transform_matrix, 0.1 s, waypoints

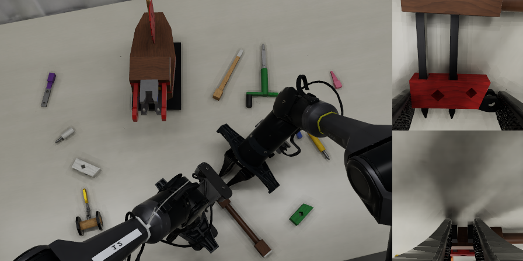R 274 -78 17, -32 55 -77, -86 -51 0, 19. L 197 18 20, 0 -1 -100, -85 -52 1, 75. Camera 76 18 904, 33 -4 -94, -13 -99 0
right matrix: 0.392 -0.863 -0.319 0.274 -0.667 -0.506 0.547 -0.078 -0.633 -0.002 -0.774 0.017; gripper: 0.019
left matrix: 0.524 -0.851 -0.004 0.197 -0.851 -0.524 -0.011 0.018 0.007 0.010 -1.000 0.020; gripper: 0.075

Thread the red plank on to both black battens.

right matrix: 0.396 -0.861 -0.320 0.275 -0.664 -0.509 0.548 -0.077 -0.634 -0.004 -0.773 0.017
left matrix: 0.516 -0.857 -0.001 0.201 -0.857 -0.516 -0.008 0.014 0.006 0.005 -1.000 0.020; gripper: 0.063
